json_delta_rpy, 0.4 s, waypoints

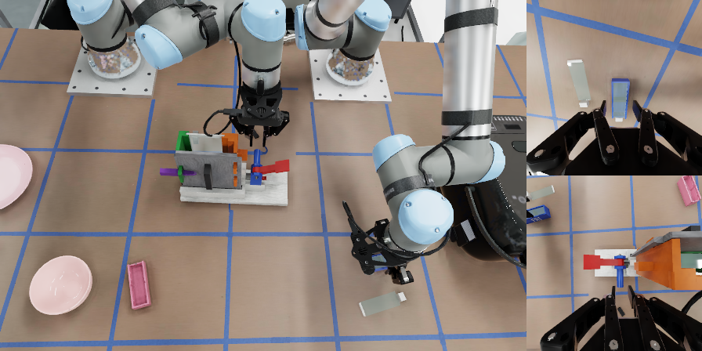R 366 60 140, 17 0 -99, -4 -100 0, 27. L 631 360 45, -3 17 -98, -98 -20 -1, 56. Camera 826 17 823, -47 7 -88, 2 100 7

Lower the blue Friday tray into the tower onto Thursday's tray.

{"right": {"rotation": {"roll": 0.0, "pitch": -0.1, "yaw": -0.1}, "grip": 0.32}, "left": {"position": {"x": -2.2, "y": 3.9, "z": -20.0}, "rotation": {"roll": -0.2, "pitch": 0.4, "yaw": 0.0}, "grip": 0.53}}
